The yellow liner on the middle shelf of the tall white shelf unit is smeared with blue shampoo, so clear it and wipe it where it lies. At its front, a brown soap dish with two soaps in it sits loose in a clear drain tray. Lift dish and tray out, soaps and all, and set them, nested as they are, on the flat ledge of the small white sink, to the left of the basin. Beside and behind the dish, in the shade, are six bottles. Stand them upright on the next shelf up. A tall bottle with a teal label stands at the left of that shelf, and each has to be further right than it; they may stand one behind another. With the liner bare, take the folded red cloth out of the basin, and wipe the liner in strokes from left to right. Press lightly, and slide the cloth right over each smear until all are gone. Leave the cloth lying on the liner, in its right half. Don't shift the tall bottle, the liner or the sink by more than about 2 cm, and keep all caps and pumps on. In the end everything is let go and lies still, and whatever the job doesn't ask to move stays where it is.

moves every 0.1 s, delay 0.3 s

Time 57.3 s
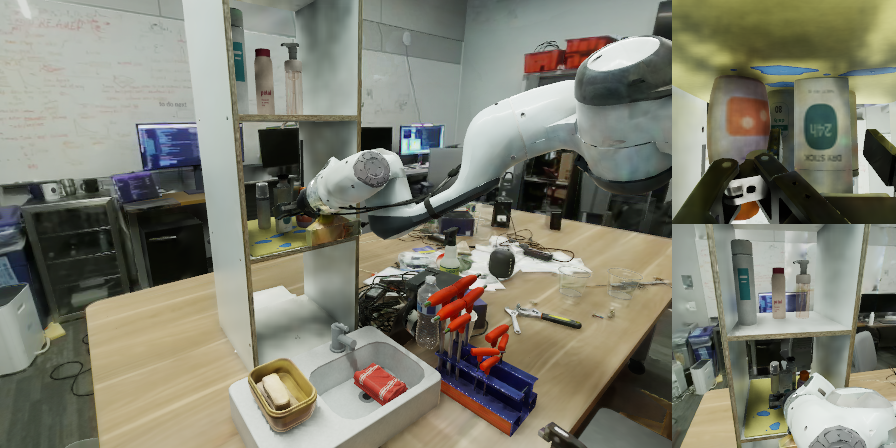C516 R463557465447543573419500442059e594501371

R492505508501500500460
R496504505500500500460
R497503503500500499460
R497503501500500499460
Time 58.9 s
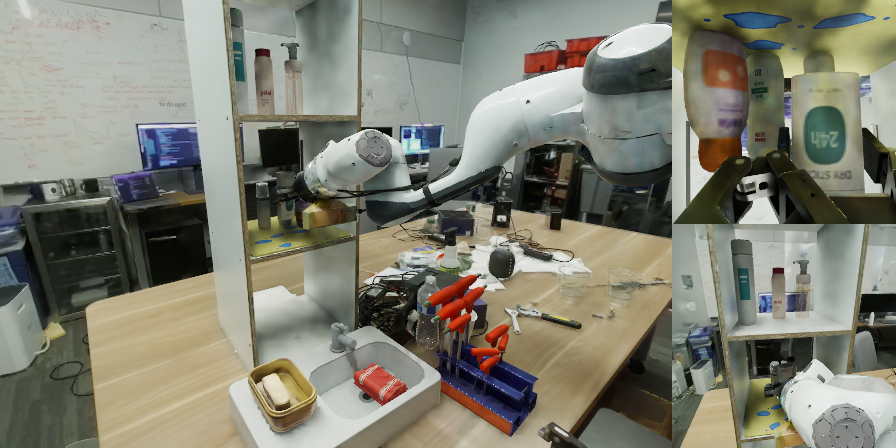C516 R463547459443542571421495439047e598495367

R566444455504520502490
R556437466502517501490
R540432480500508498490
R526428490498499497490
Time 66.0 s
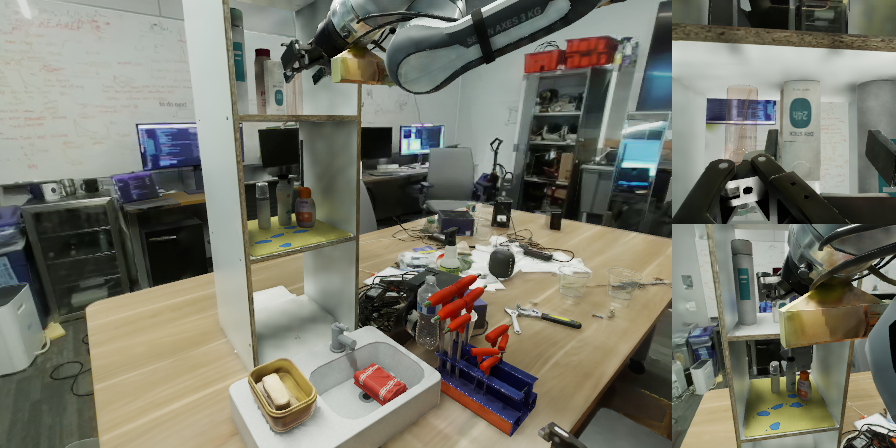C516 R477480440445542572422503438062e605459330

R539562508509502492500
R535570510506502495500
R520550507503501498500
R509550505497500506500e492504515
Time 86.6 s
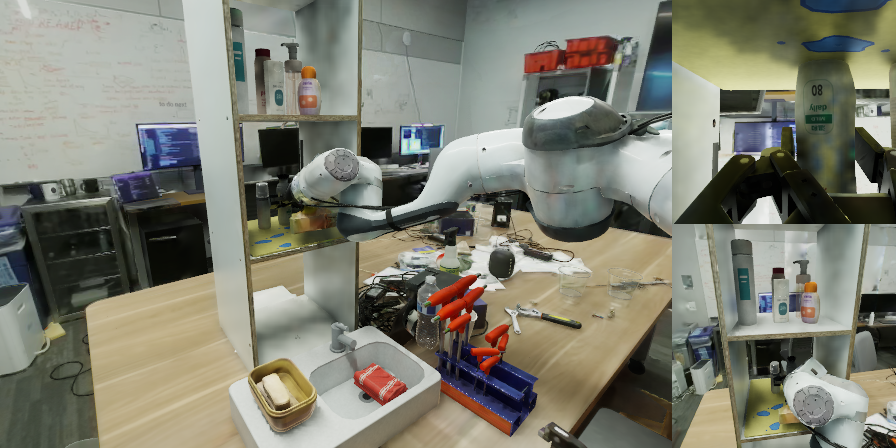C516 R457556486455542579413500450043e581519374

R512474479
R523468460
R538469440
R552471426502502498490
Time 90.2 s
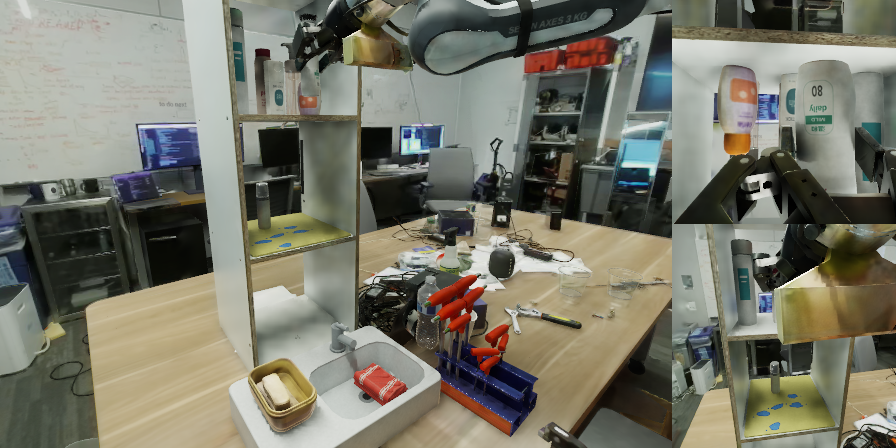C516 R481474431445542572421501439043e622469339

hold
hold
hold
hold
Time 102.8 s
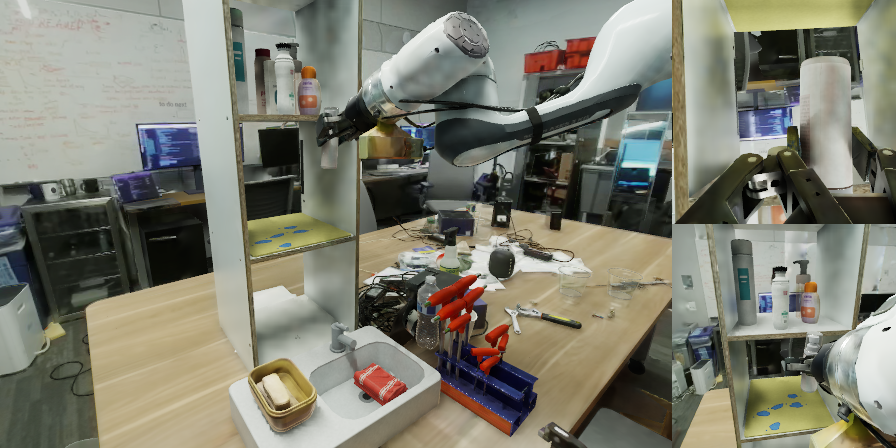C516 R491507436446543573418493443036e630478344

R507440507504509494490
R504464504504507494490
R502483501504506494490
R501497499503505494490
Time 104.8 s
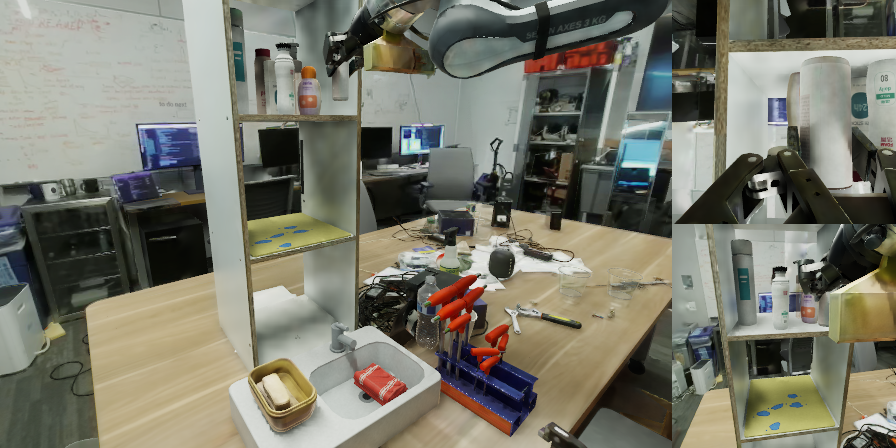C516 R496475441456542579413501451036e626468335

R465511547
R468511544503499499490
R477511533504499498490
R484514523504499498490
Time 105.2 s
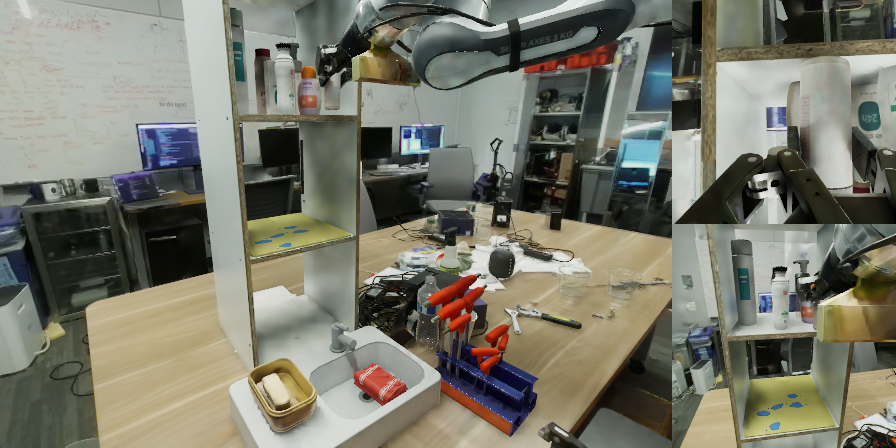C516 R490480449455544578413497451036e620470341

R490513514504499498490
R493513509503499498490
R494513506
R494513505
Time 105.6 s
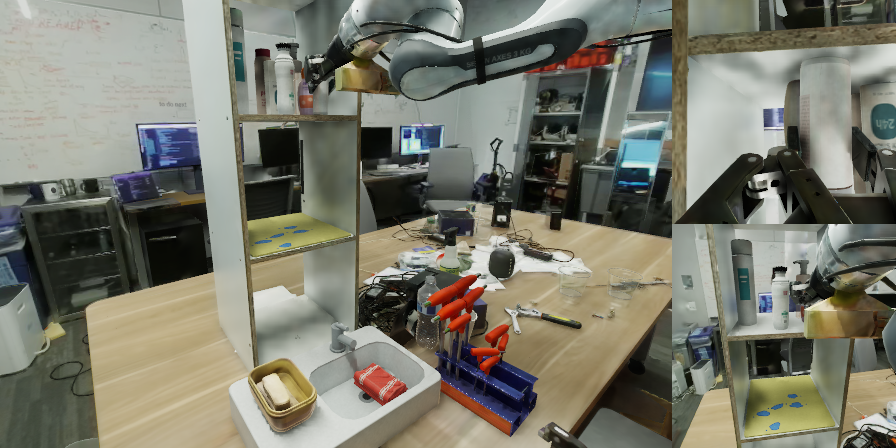C516 R485482458455543578413497451036e612472347

R494513505501499498515
R494513505501499498515
R495513504500499498515
R496509503500499499510
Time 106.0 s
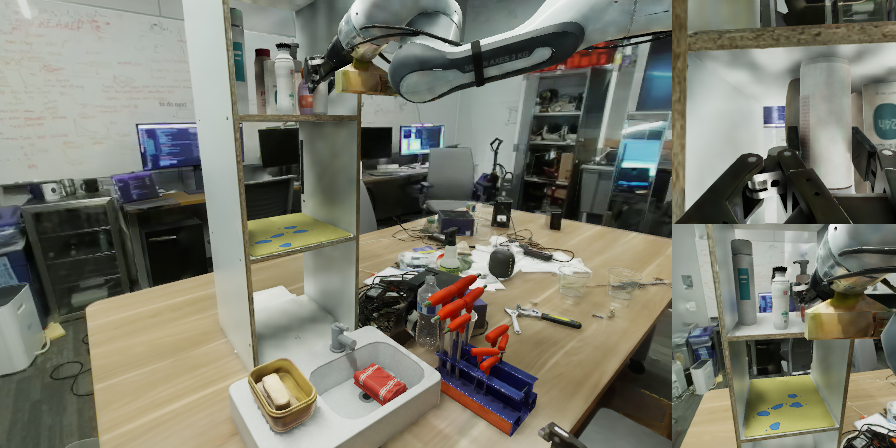C516 R485482459455542579413498451036e612472348

R497501501
R498496500
R499496500
R500497499
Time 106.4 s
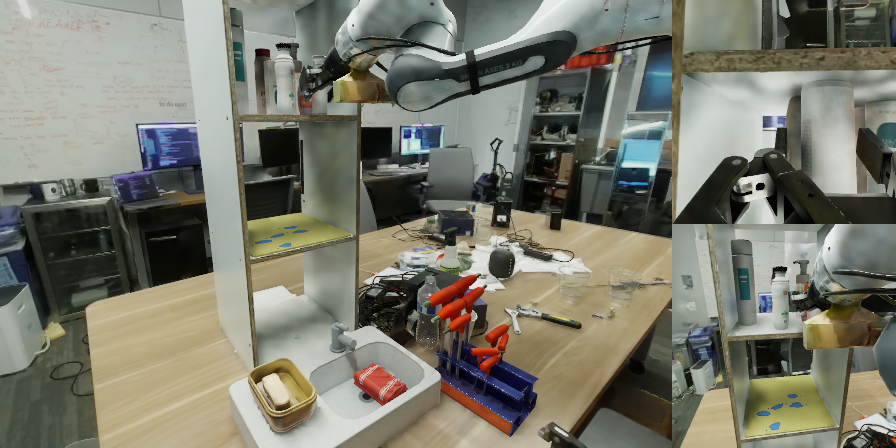C516 R483487460456543579413501451051e610473349

hold
hold
hold
hold
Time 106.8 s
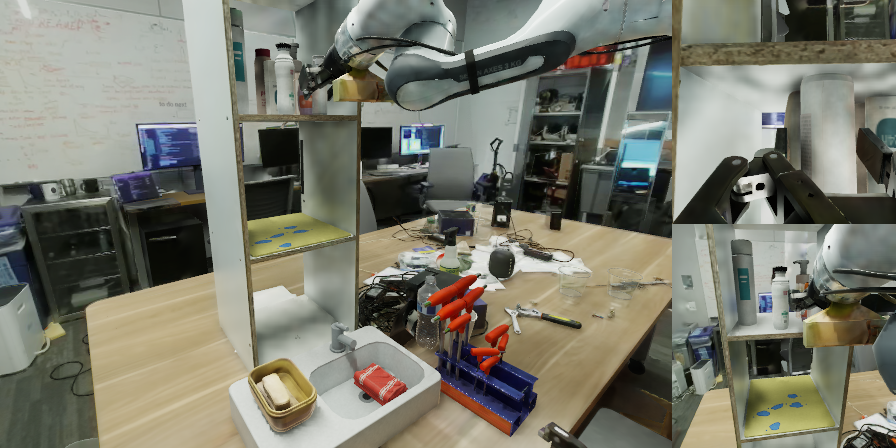C516 R483486460455542579413500450051e610473349

R504488492
R509477486
R522477467
R535486450499501497500
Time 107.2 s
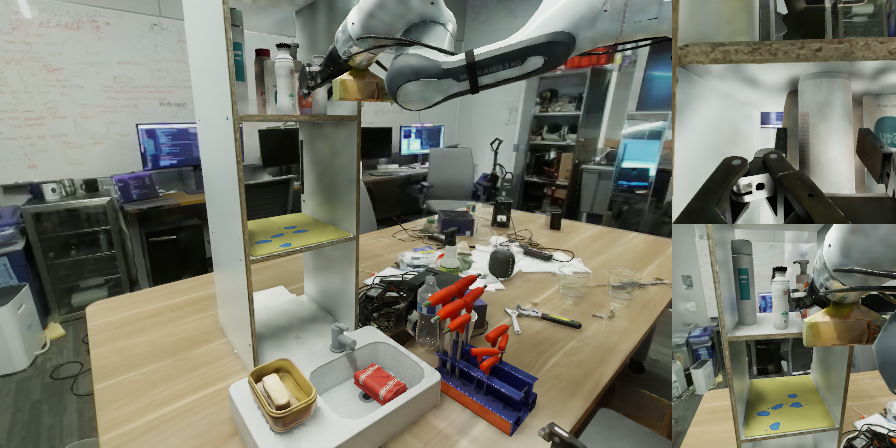C516 R483485460455542579413500450051e610473349

R544517441494503495531
R549545440490504494531
R546573449486506493529
R541588457483506493520
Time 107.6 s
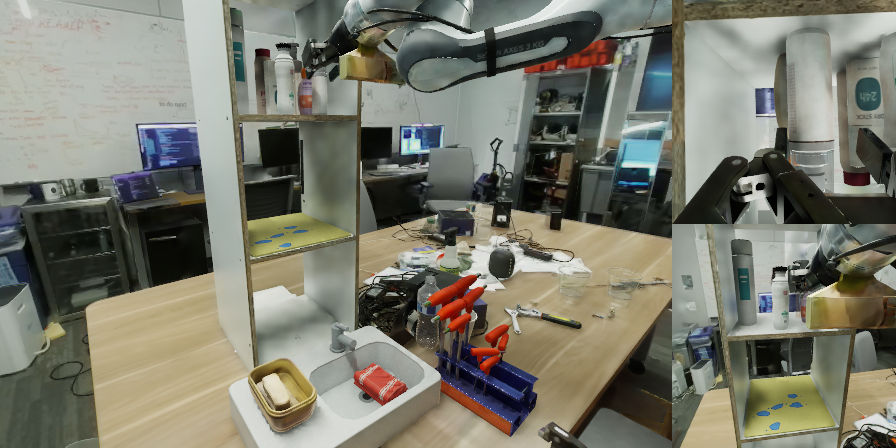C516 R487475451452539578414498449051e617471344

R536593462483506494511
R532591463484506495500
R528589461487507495500
R525586461491507495500
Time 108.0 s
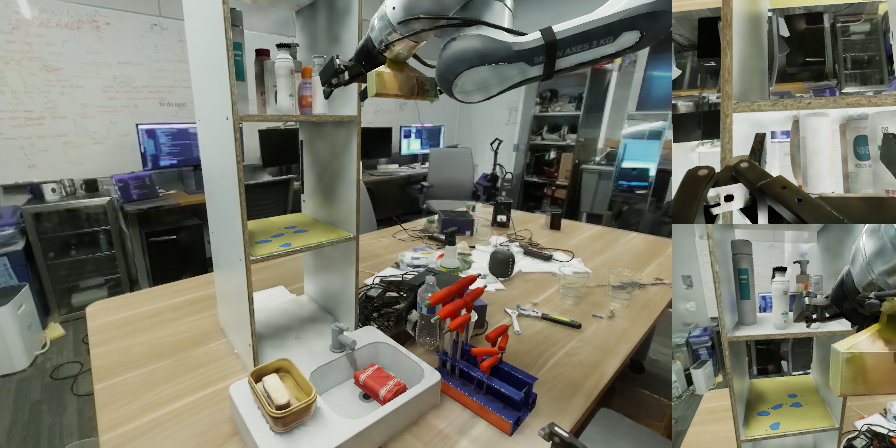C516 R499492438457549576412497453080e629469334

R520585460497508494500
R516585460501509494500
R512586461506510493500
R510587462508511492500
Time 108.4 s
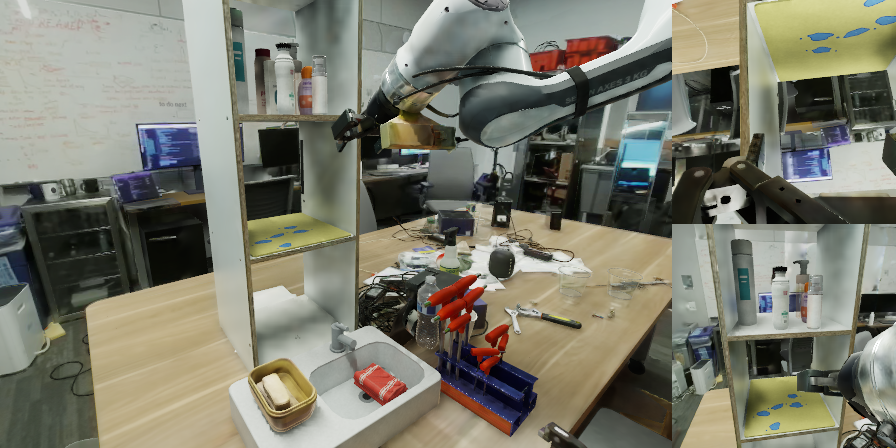C516 R505515429462559571410494457081e634470331

R508586464510511491500
R506586466510510491500
R506585471508508491500
R508585475507506491500
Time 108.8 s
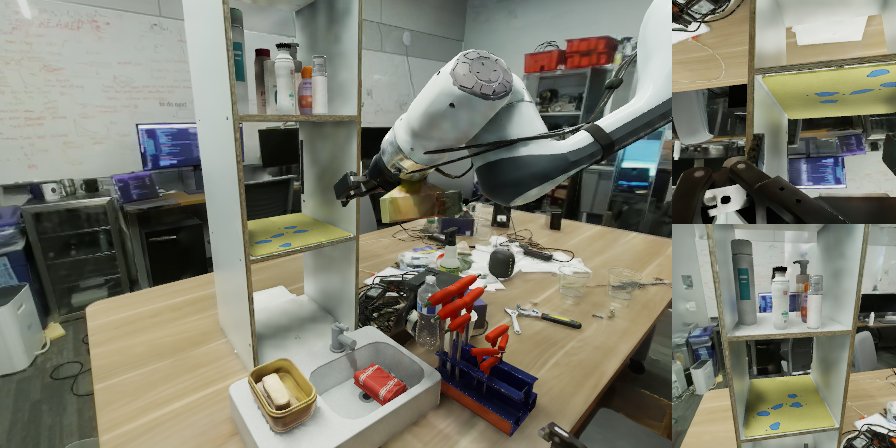C516 R507542414470558576407500464081e630467329

R511584482504503491500
R514582487502501491500
R517580493499498491500
R519580496495496491500
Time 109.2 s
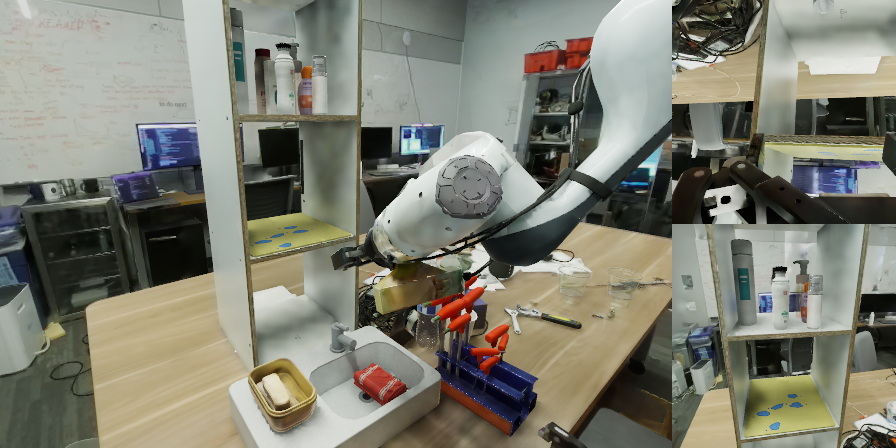C516 R508569403478557579405508469081e615463333

R521582500489493492500
R522586501484490492500
R519581502481489493500
R516574502481489494500
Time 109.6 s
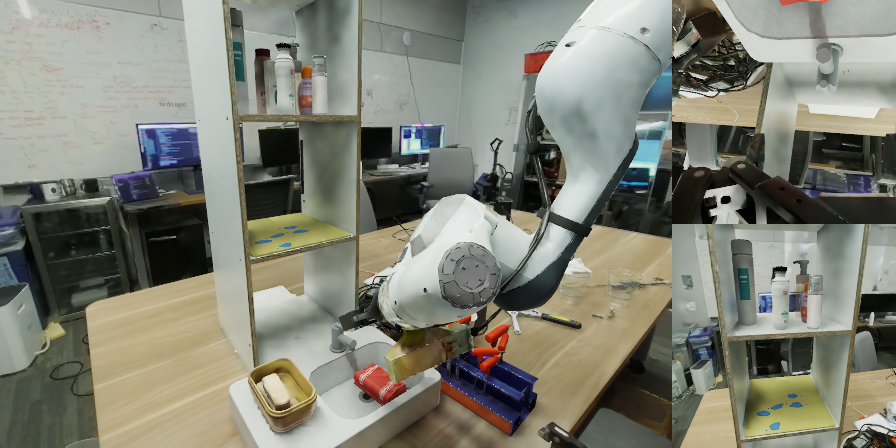C516 R511591399481560578407515466081e601464340

R507549501486492496500
R499528499492494497500
R495512497496496498500
R495503497499497499500
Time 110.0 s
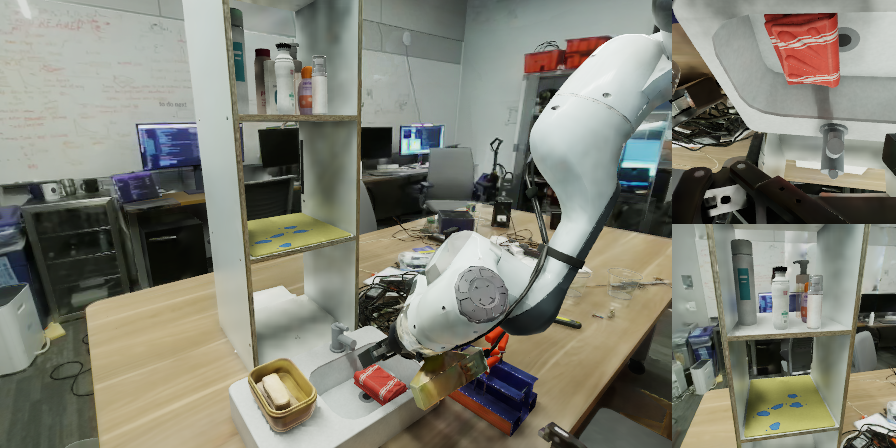C516 R520616400479573564412514455081e606477354

R498500497499497498500
R500500498500497498500
hold
R503500499
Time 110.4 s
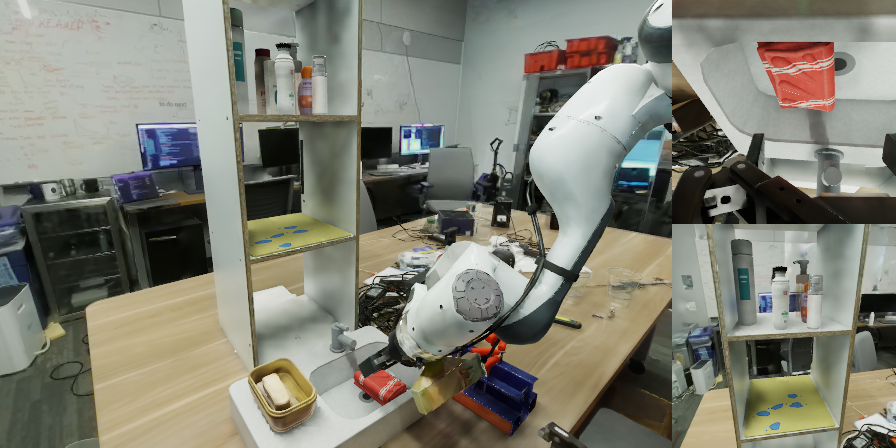C516 R519621400477577560413512452081e609483359

R503500500
R503499500
R502499500
R502498500
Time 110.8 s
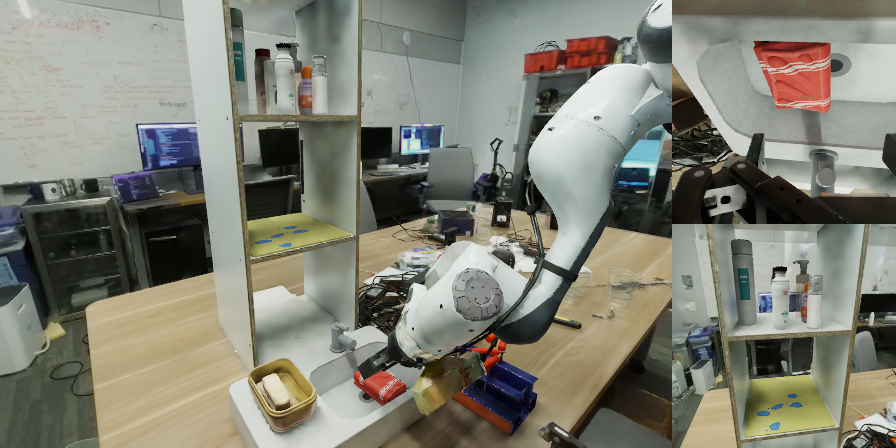C516 R518621399477577559414513450081e609483359

R501498500
hold
hold
hold
hold
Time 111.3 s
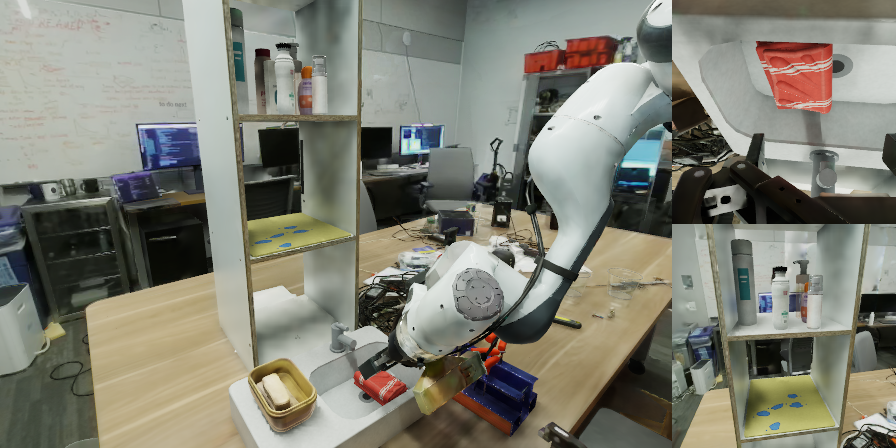C516 R519621399477577559415513450081e609483359

R501501499
R501501498
R505512504500498499500
R508524511501494498500
R505537518501494498500
R498546522501494500500
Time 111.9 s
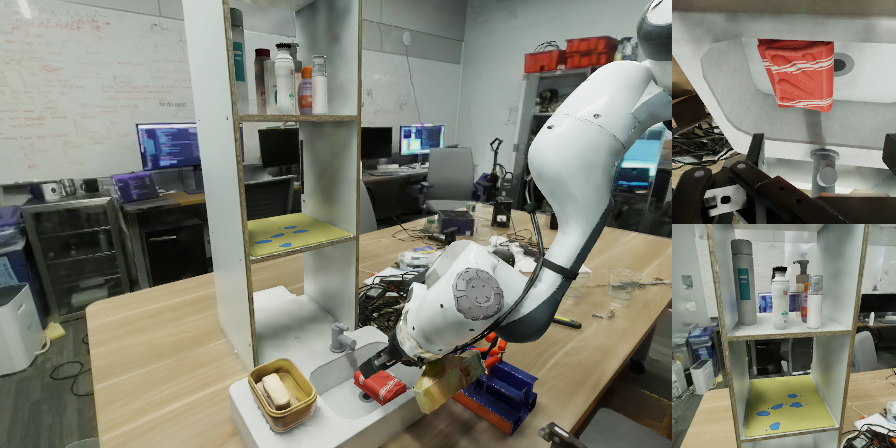C516 R519621400477577560415514450081e608483359

R489551522499496501500
R483553520499497502500
R481550518499497502500
R481545517499497502500
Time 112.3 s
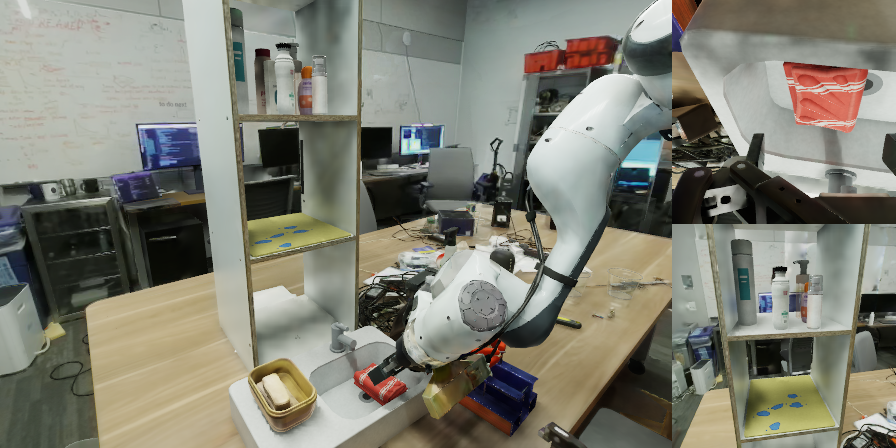C516 R523628404478577560417517448081e608487361

R484534512
R488524507
R491516502
R493512500
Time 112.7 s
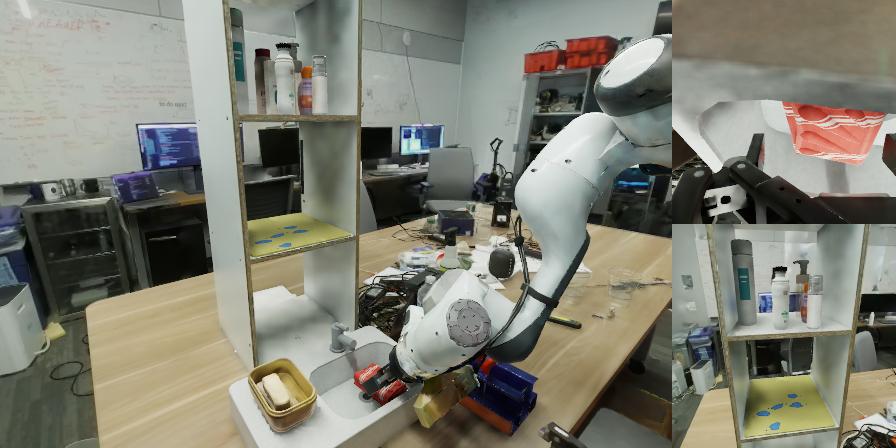C516 R521639410477577559417516447081e608498368

R494511499501498500460
R494510499501498500460
R495510499500499500460
R497508500500499500460
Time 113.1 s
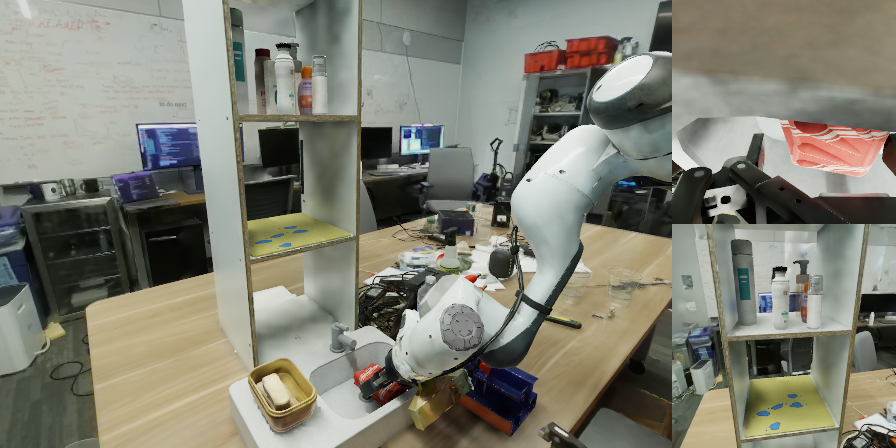C516 R520641411477577559417516447081e608502369

R488502492500498500460
R478496483500496500460
R467492474500494500460
R460489468500492500490
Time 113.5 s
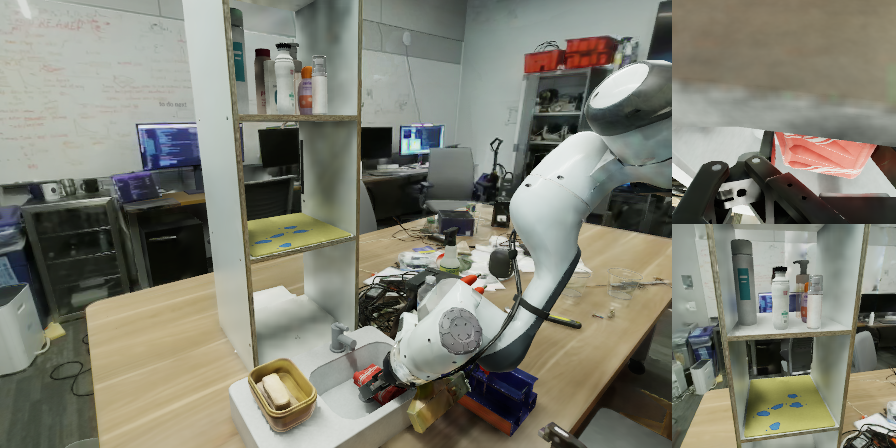C516 R518643411475577559418516445068e608504370

R460485465500492500490
R463480467500493499490
R475464473500495499490
R485450478500496498490
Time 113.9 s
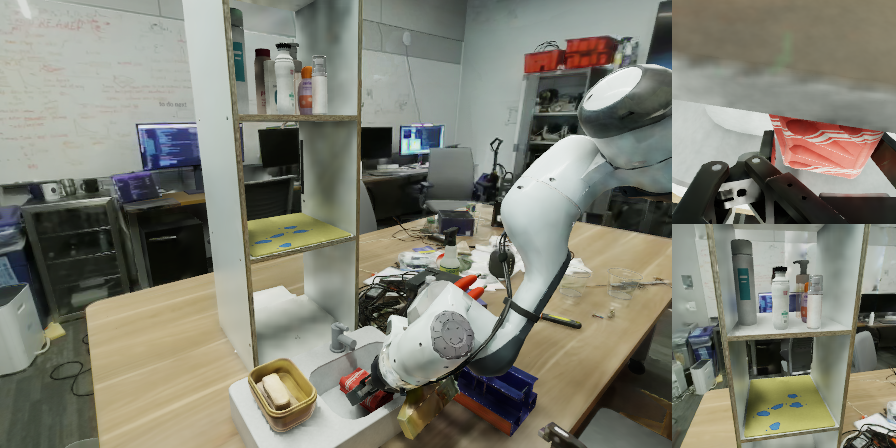C516 R508642405470576557423515439068e605506371

R494438483501498497490
R497429482501498497490
R491424491505505493490
R483423498509511490490
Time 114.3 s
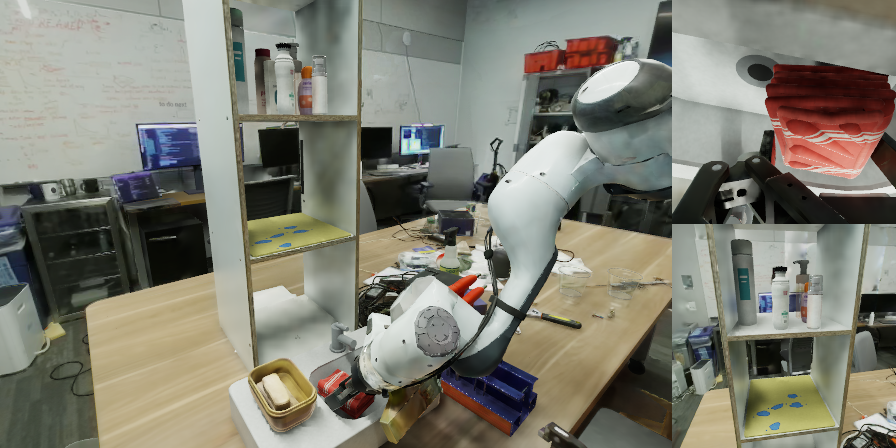C516 R497635398465576555426514434068e602503371

R476418505509514489490
R473415510507516490490
R478411518503515493490
R484409527501515496490
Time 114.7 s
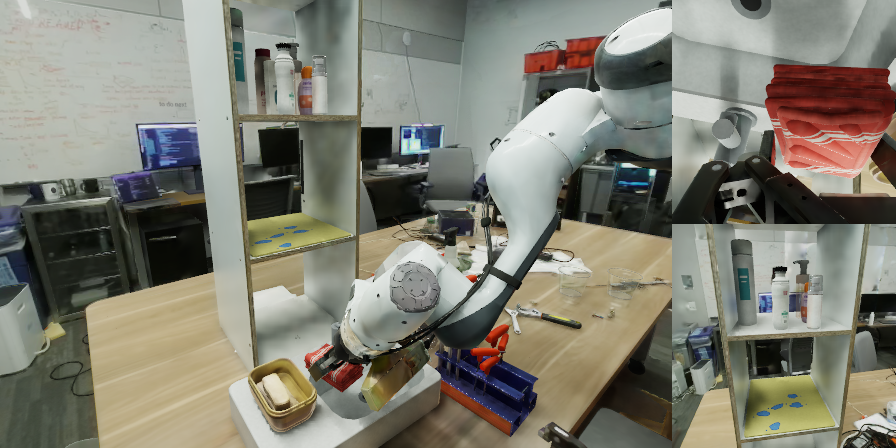C516 R491616397471577558424518438068e599491365

R489411534499509499490
R491414536498503501490
R491419539498492503490
R488423541497483504490
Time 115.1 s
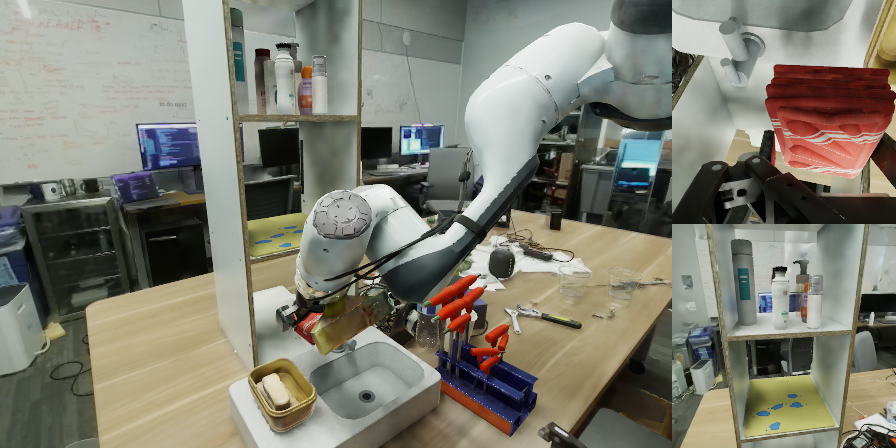C516 R480591402484577562417523450068e592479357

R489436538498478505490
R489446534498476505490
R491467518498483504490
R493483505497490503490
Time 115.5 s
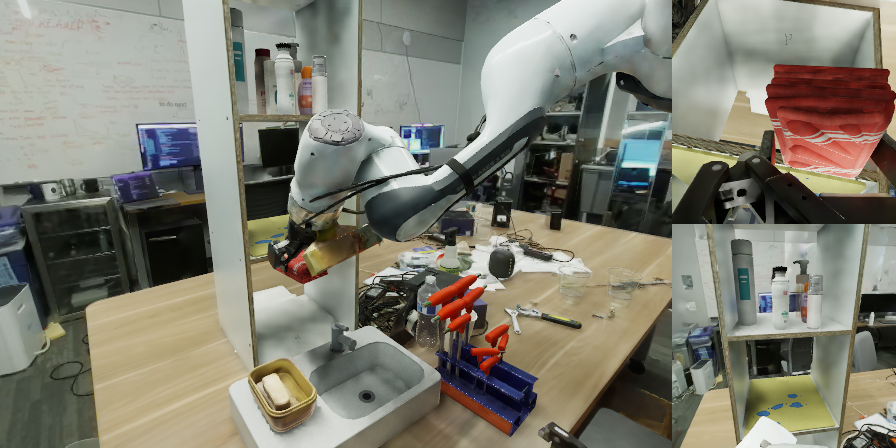C516 R475567415476577559421520443068e597475353

R494493496497495502490
R495495492498497501490
R497494493
R498493494
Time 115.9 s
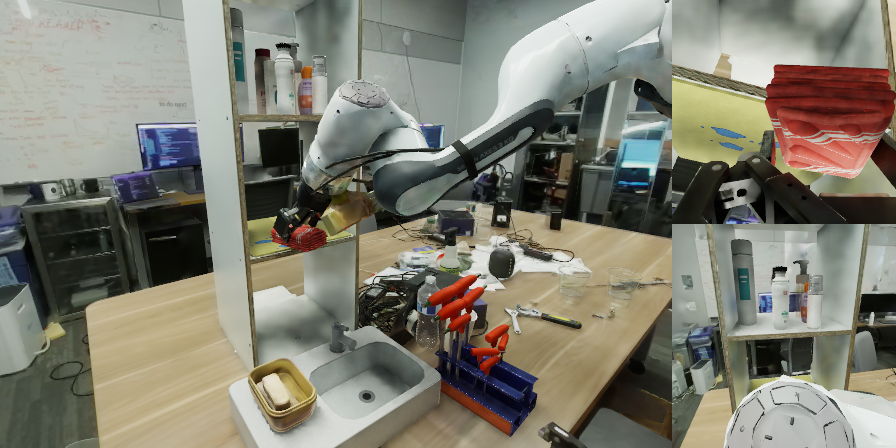C516 R474558423465576554430517431068e604477355

R500494496
R502496498
R504497500
R505498501
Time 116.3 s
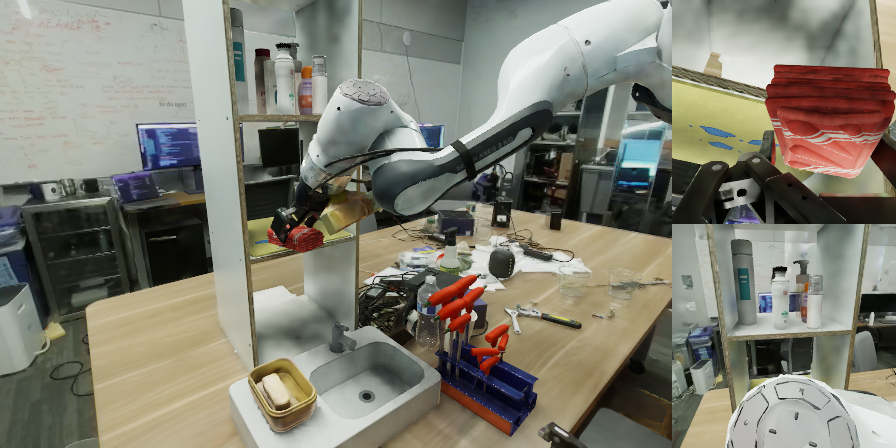C516 R472557422463577552432515429068e604478356

R504499501
R503500500
R502500499
R502501498
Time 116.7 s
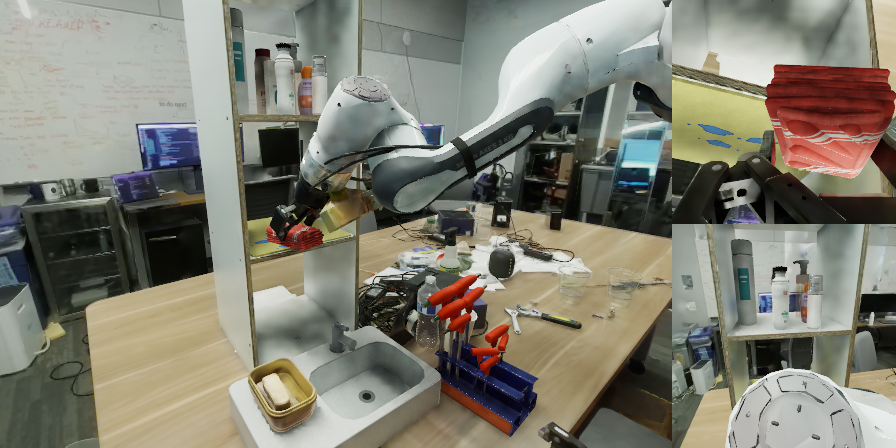C516 R472556422462577552432515429068e605478355

R501501499
hold
hold
hold
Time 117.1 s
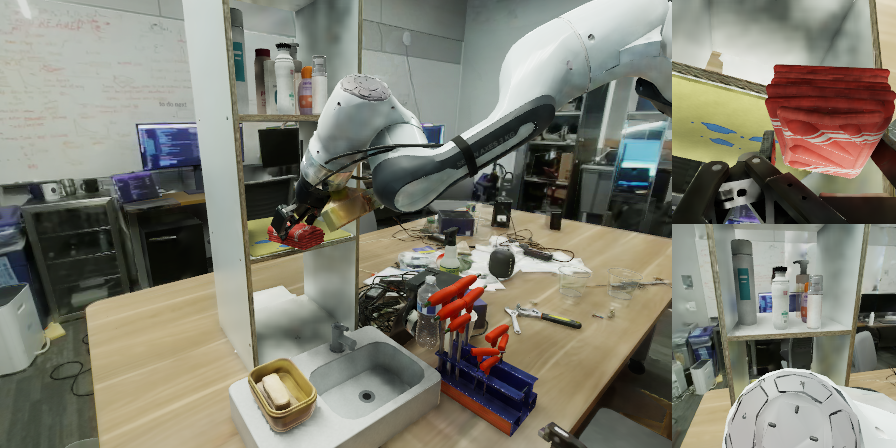C516 R472556422463577553432516429068e604477354

hold
R489504515
R479506530499501500490
R465509548
R453512559498500499490
R452522555497499499490
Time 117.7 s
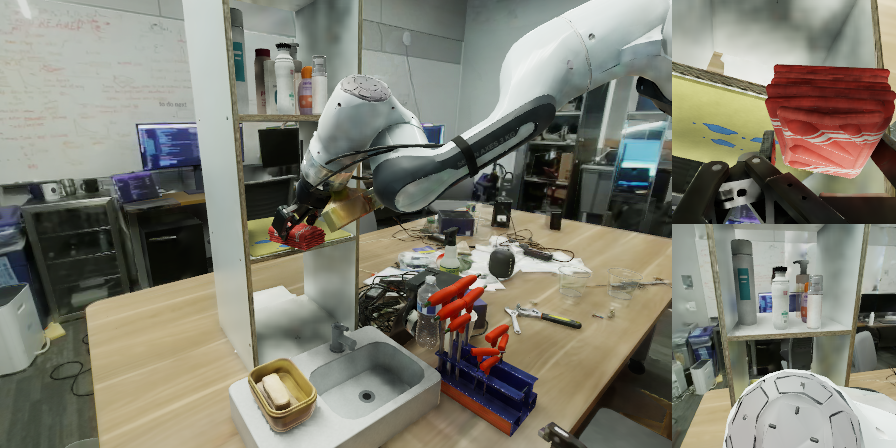C516 R473556422464577553432516429068e604477354

R456534548496499498490
R467547533495499498490
R476555522495499498490
R485548513496499497490
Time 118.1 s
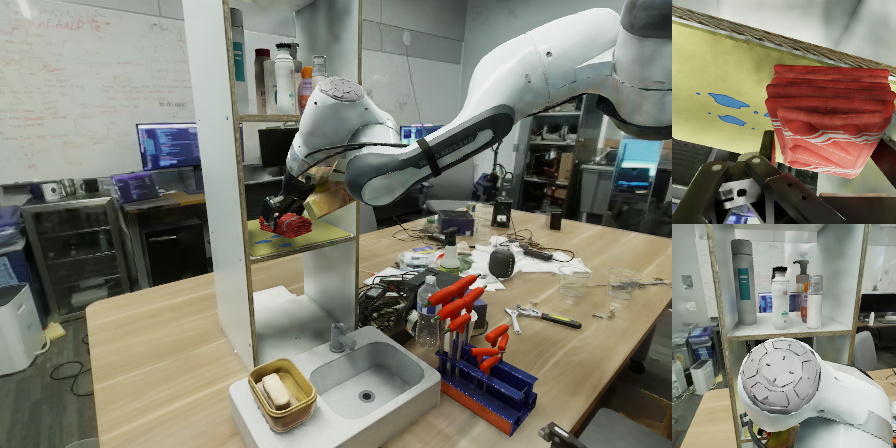C516 R465554436464575555430517431068e595482360

R490536508498499497490
R504525512499503497490
R516520518500507497490
R527519523499511496490
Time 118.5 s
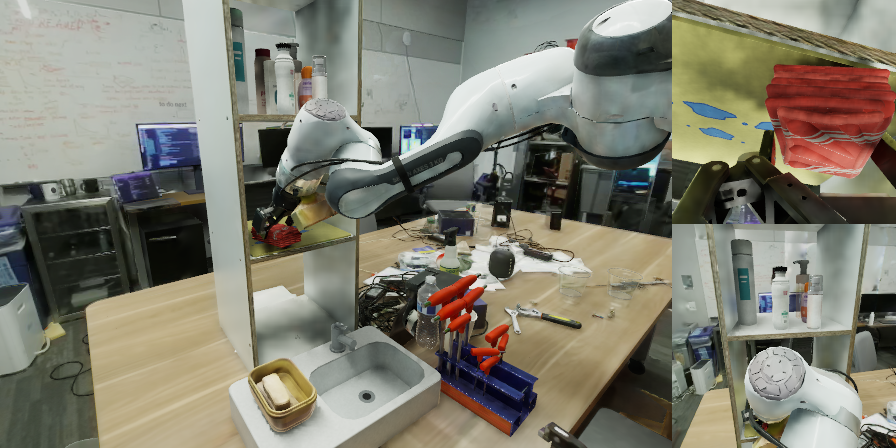C516 R458563444464577552430514430068e588492366

R533519525499513496490
R536518525499514496490
R537517524499515496490
R538516523500515496490
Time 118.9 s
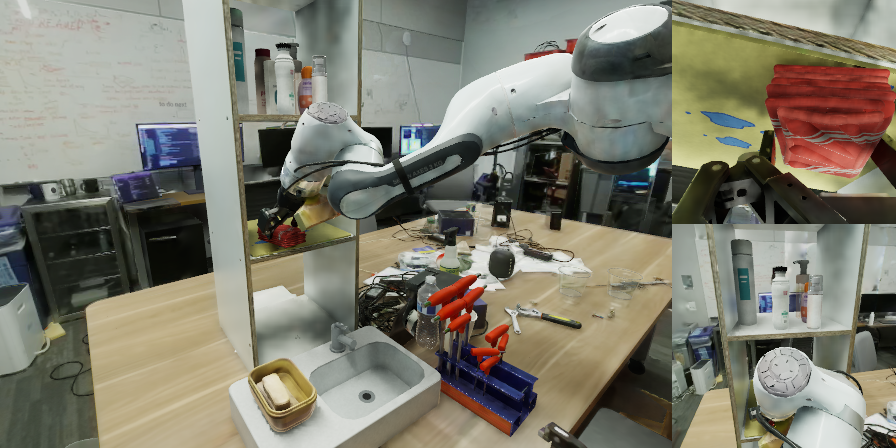C516 R461564447466578553427513433068e589493367

R538515522500515495490
R526499514500511495490
R515482506500507495490
R487481499501500497490
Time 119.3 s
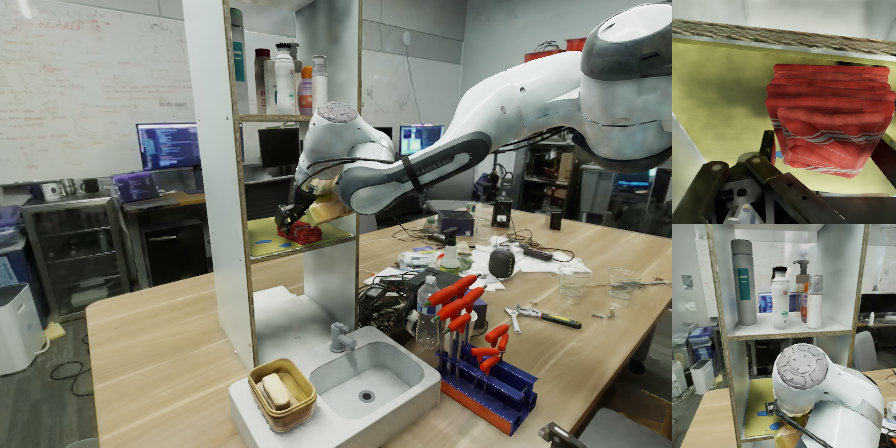C516 R472565456474579556418512444068e592493367

R464486495502494498490
R444503495502489498490
R430518497502485498490
R433534501500486498490
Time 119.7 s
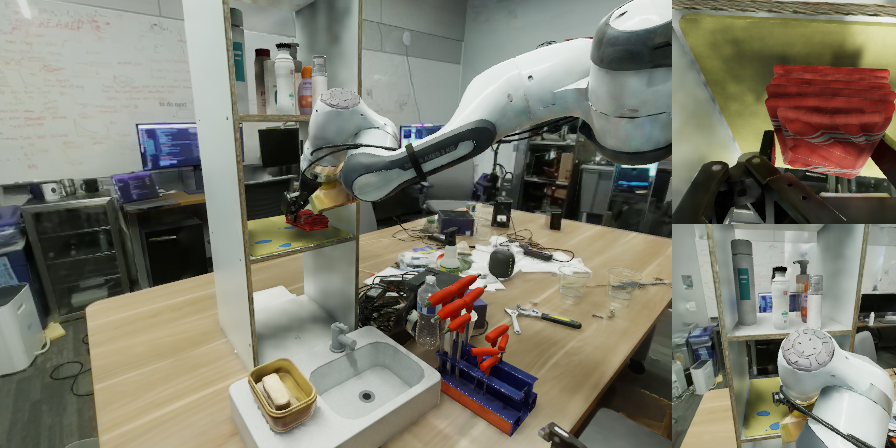C516 R474557459476577559415513448068e592491365

R441547506499488497490
R460559511497492496490
R474565513495495495490
R486556512496498496490
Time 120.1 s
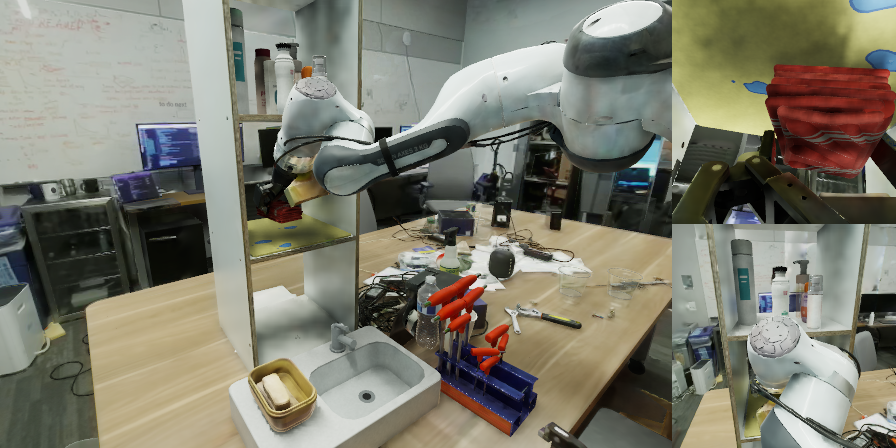C516 R456552456468575558422515439068e583494366

R493546509497499496490
R506536512498501496490
R516531516498503496490
R525530520498505495490
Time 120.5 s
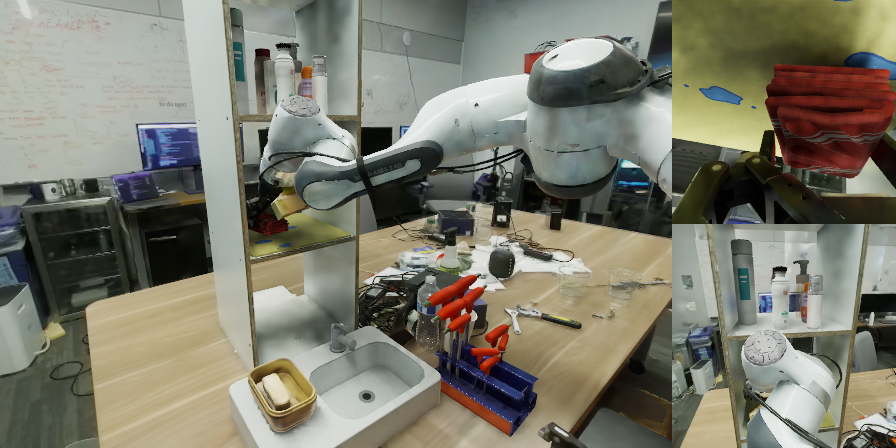C516 R449561458467577555425514435068e576502369

R531531521498507495490
R534532520497508495490
R535532519497508495490
R535532517497509495490
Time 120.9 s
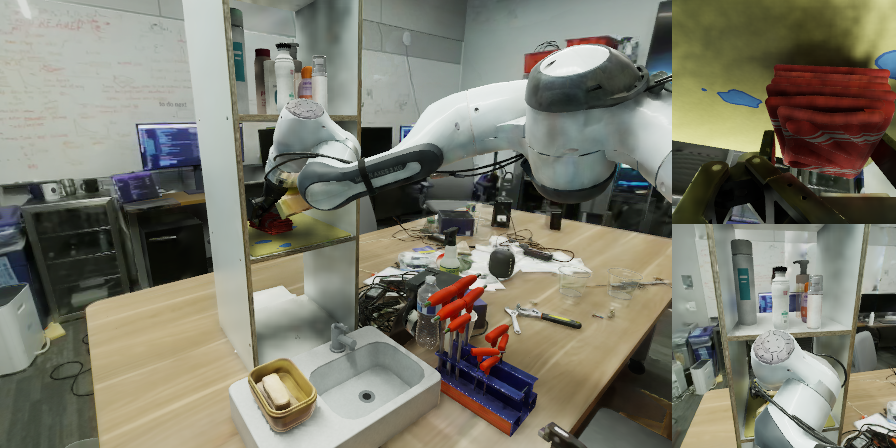C516 R453561463468576556423514437068e576504369

R536531516497509495490
R536531516497510494490
R537530515497510494490
R536525515498508495490
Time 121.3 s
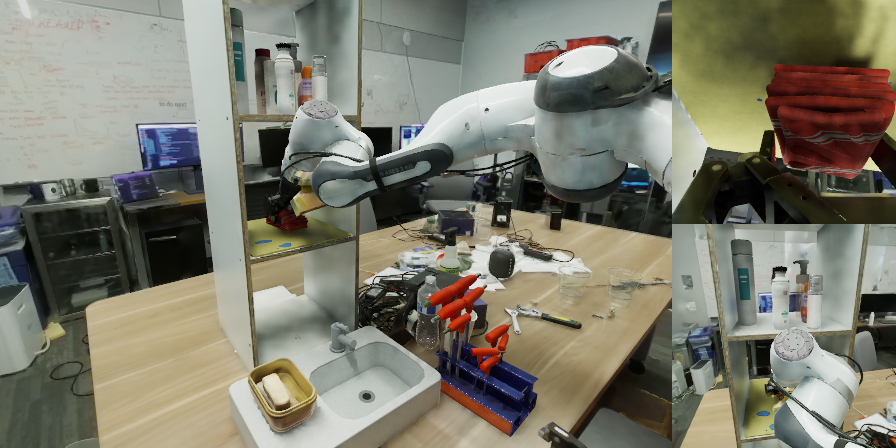C516 R461561470471577557420513442068e580504370

R534520515500506496490
R526520509500504496490
R516522502500503496490
R507525495499501496490
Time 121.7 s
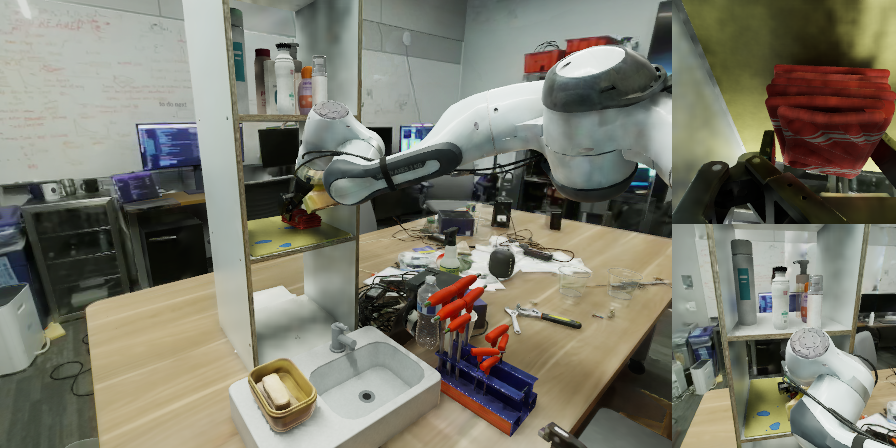C516 R471562476476577559415513448068e584503371

R503527492499501496490
R503527493499501496490
R503527494499501496490
R504524496499501496490
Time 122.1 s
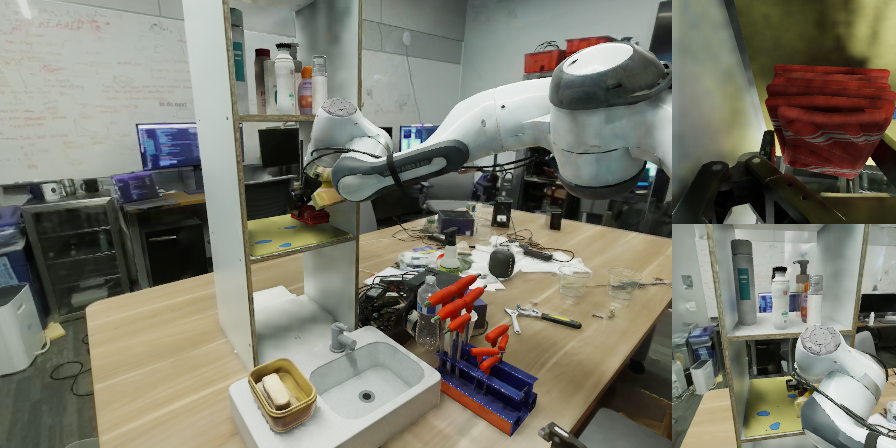C516 R476560479477577560414513450068e586503371

R503518498
R501511500
R500506500
R500506500
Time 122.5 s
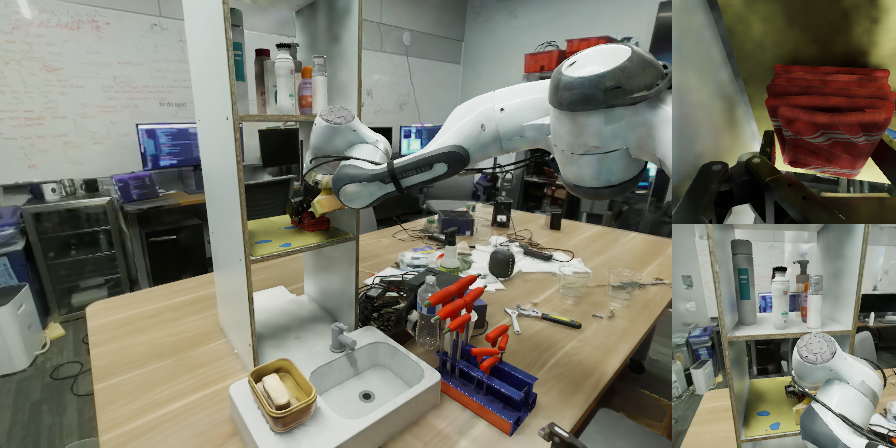C516 R476565478479577560414515451068e586503371

R500505500
R500505500
R499505500
R499504500
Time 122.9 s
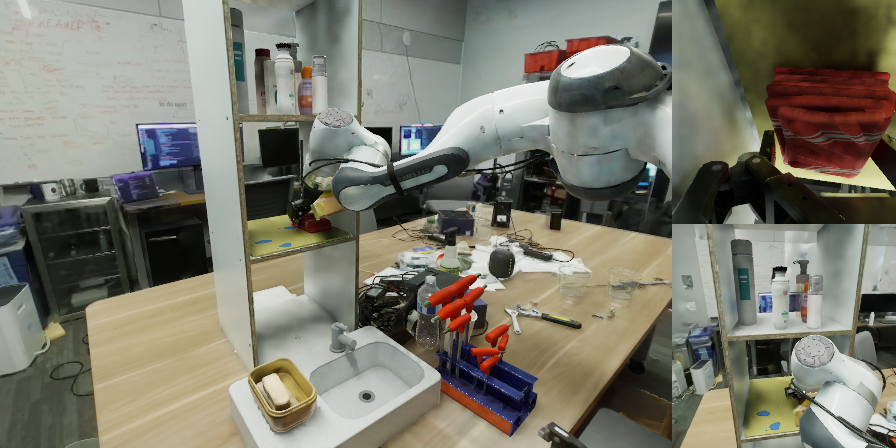C516 R477566478480577560414517451068e586503371

R499503500
R499503500
R499503500
R499503500
